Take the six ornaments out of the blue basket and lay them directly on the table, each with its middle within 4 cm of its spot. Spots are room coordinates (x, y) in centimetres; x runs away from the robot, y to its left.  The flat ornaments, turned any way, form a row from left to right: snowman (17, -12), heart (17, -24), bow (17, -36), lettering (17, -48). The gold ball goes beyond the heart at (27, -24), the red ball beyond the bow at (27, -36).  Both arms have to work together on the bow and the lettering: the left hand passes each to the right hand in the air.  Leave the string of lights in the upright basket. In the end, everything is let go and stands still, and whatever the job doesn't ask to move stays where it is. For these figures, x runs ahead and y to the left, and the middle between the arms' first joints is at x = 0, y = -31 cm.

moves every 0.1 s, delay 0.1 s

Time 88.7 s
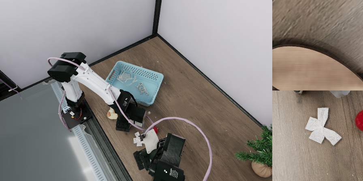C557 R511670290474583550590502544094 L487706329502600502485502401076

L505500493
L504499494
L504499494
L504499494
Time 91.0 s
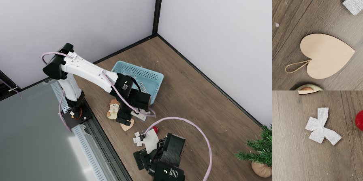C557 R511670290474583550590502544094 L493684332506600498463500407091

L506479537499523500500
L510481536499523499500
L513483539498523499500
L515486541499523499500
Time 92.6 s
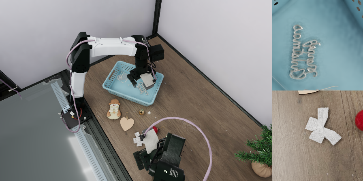C557 R511670290474583550590502544094 L507678377504600494415500447091

L502494510498508500500
L502495505498507500500
L501498503498506500500
L501499504498506500500
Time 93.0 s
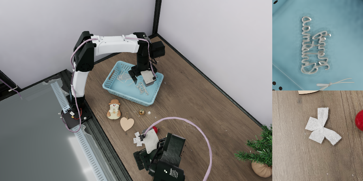C557 R511670290474583550590502544094 L508678381503600493411500454091

L502500506498506500500
L503500507498505499500
L503499506498505499500
L503497504498503498500
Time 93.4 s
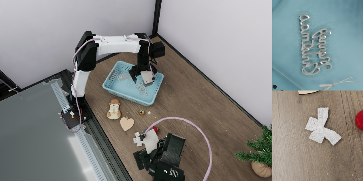C557 R511670290474583550590502544094 L508680383501600492409498459091

L503495502498502498500
L503494500
L503493500
L502493500
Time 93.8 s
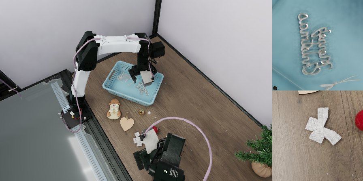C557 R511670290474583550590502544094 L508681383501600491408498462091

L502494500
L502494501
L502494501
L502494501
L502494501
L502494501
L502494500
L502495500
L501498499
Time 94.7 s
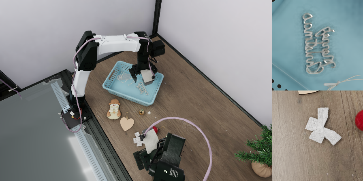C557 R511670290474583550590502544094 L509680384503600491408500461091

hold
L499500498
L498500499
L498500499
L498499499
L498500499
L498500499
L498499499
L498500499
L498499499
L498499499
L498509498500500501495
L498519498500499501495
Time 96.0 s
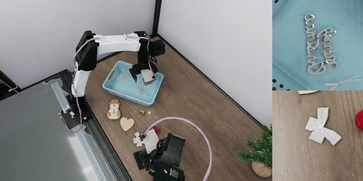C557 R511670290474583550590502544094 L509679384504599491408500461091

L498533497500499501490
L497545496499499502490
L499537497500499501490
L502535497500499499492
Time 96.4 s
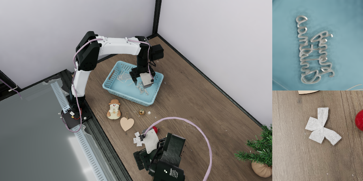C557 R511670290474583550590502544094 L508688383502599490408498461078

L503531497501499499494
L502531496
L502528495
L501525496
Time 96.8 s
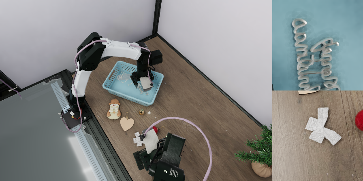C557 R511670290474583550590502544094 L508695384503599490408499461072

L499522495
L499518495
L498516494
L498516494
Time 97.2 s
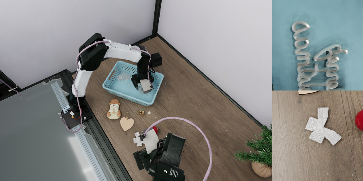C557 R511670290474583550590502544094 L509701384504600491408500461072

L496516493
L496517493
L495515492
L496512493
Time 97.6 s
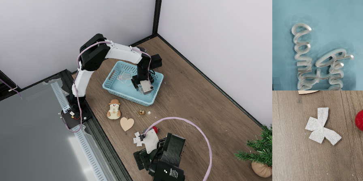C557 R511670290474583550590502544094 L509703384504600491408500461072

L495509493
L495507493
L495507493
L494507492
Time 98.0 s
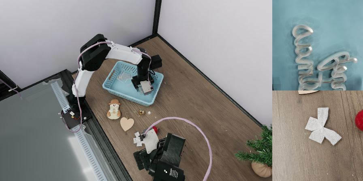C557 R511670290474583550590502544094 L510704384505600491408501461072

L494507492
L494507492
L494507492
L494507493
L495506494
L497503497
L498502499
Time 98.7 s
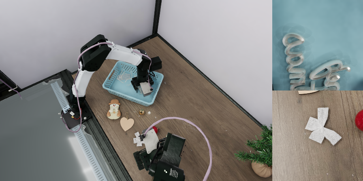C557 R511670290474583550590502544094 L509705383503600491408499461072

L498502499
L498502499
L498502499
L498502499
L498502499
L498502499
L498502499
L498502499
L498502499
L498502499500500500495
L498502499500500500495
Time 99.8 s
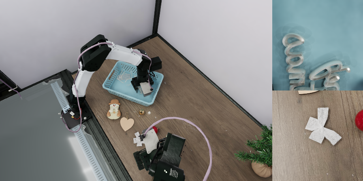C557 R511670290474583550590502544094 L509705383503600491408499460071

L498502499500500501490
L496502499499500501490
L496501498499500501490
L496501499499500501490
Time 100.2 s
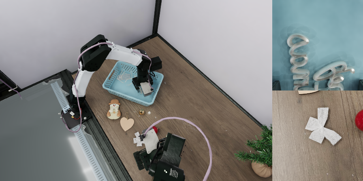C557 R511670290474583550590502544094 L509706383504600491409500460059

L496501498499500502490
L496501498499500502490
L496501499499500502490
L497501499500501501490
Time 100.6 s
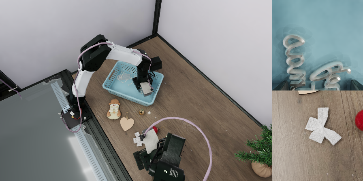C557 R511670290474583550590502544094 L509706383504599491409500460048

L497501499500501501490
L497501499500501501495
L497501499500500501495
L496501499500500501495
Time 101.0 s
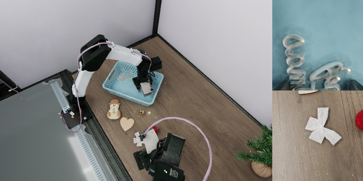C557 R511670290474583550590502544094 L509706383504599491409500460047

L496502499499501501505
L496501499
L496501499
L496501499
L496501499
L496501499
L496501499
R500500500500500500495 L501489501
R500500500500500500495 L506477504498500500500
R500500500500500500491 L506462505492499497500
R500500500500500500494 L508450505487499492500
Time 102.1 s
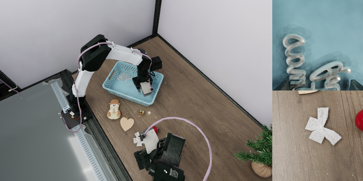C557 R511670290474583550590502544089 L510704383503599490409499459047

L504455503487499492500
L497453498484499490500
L497446490481500487500
L497439479478500483500
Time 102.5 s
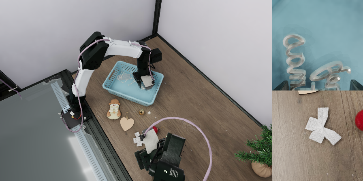C557 R511670290474583550590502544084 L510696384507597477410497456047

L498435473477499480500
R499497502503500502500 L496438466477499479500
R497494504506499503500 L492445459476499481500
R497493504506499503500 L492460467481500486500
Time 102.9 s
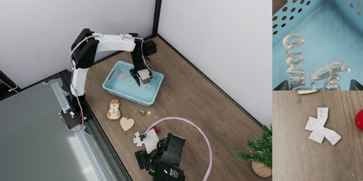C557 R512669290474583550590502543084 L509683377522589459411501454047

R492489507511497507500 L493463466481499486500
R489485511514496509500 L494463465481498485500
R489486511514496509500 L494467470484498487500
R487481513517495510500 L496462468483497484500
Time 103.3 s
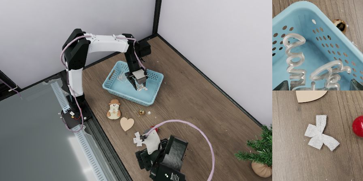C557 R511667291472578556590502543084 L504677367528578444411499454047

R486479515519494512500 L498460466482497483500
R487481513517495511500 L497466469483497485500
R485477515519494512500 L499464470484492484500
R484474516521494513500 L501464470485487483500
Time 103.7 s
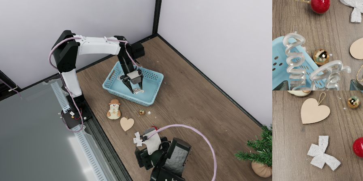C557 R509664294465567565589502546084 L501671358537566435414500450047

R483471518524493515500 L499464467484483483500
R484468518525493516500 L502459468484480481500
R483466518526493516500 L506455468482483479500
R484465518526493515500 L507454467480486479500
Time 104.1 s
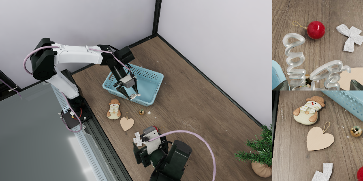C557 R506659298456550575587504549084 L496667348554554436423501436047

R487469514521494512500 L509457475483491481500
R487468513521493511500 L507456474483495481500
R486467513522493511500 L505453472483499480500
R487473510519493510500 L502459474486501482500
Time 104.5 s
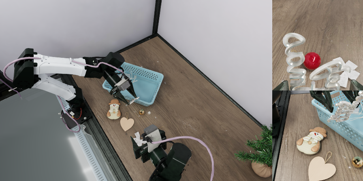C557 R504653302450531581586504551084 L496661338566536435430500429047

R486471509519493509500 L499455472485504480500
R486469508518493508500 L498454473485505480500
R487474507516493507500 L496458474486506481500
R489480505512494506500 L495458476488507482500
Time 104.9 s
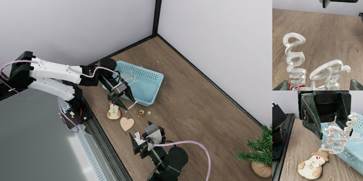C557 R502648305446514583584503554084 L494656329567520428428496431047

R491484503510495504500 L497458481489506482500
R491486501508496503500 L496462484491506483500
R492490501506496503500 L496468486492505485500
R492493501504496502500 L497471489493504487500
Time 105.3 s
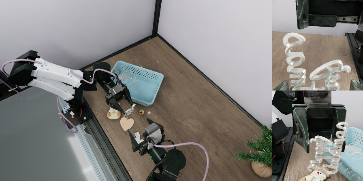C557 R501645306445505583583502555084 L493650322563506423423495437047

R493496501503496502500 L497473492495503488500
R493498500502497502500 L498475494495501488500
R494499499501497501500 L497477494496500489500
R494500499501497501500 L497479493496500490500
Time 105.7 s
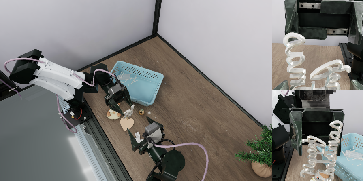C557 R501643307444502583583501556084 L492647319560499420420495440047

R494500499500497501500 L498479494496499490500
R494500499500497501500 L500481498496497491500
R494500499 L502484501497496492500
R495501499 L503485503498496493500
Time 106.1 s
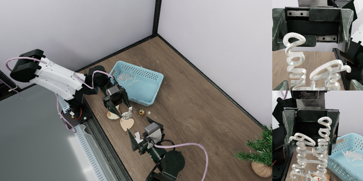C557 R500643306444501583583501556084 L491646316557495418418496443047

R495500499 L503485504499496493500
R495500499 L503486504499496493500
R495501499 L503486504499496493500
R495500500 L503486504499496493500
R495501500 L503487503499496494500
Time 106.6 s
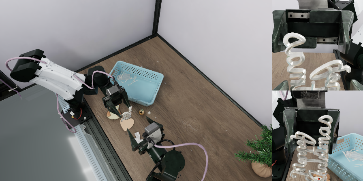C557 R500643306443501582582501557084 L491645316557494418418496443047

R495500500 L503487503499496494500
R495500500 L502488503499497494500
R495500500 L502489502499498495500
R495500500 L501489502499498495500
